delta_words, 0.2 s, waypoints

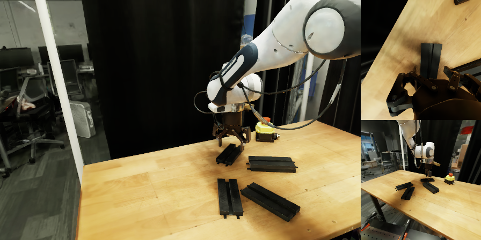R 186 448 834, 1 100 -1, 84 -1 -54, 84. Camera 479, -2 35 94, 100 5 0

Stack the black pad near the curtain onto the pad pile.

R left 2 near 1 tipaway 0
